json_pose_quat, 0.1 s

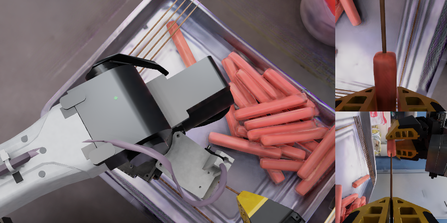R 228 -76 381, 35 94 0, 1 0 100, 1. L 244 67 382, 10 -4 -99, -99 10 -11, 17. Camera 146 2 1001, 23 11 -97, 43 -90 0
{"right": {"position": [0.228, -0.076, 0.381], "rotation": [0.125, 0.130, 0.696, 0.695], "gripper": 0.001}, "left": {"position": [0.244, 0.067, 0.382], "rotation": [0.023, -0.671, 0.740, -0.052], "gripper": 0.017}}

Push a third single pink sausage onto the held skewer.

{"right": {"gripper": 0.000}, "left": {"position": [0.246, 0.056, 0.383], "rotation": [0.005, -0.669, 0.741, -0.057], "gripper": 0.013}}
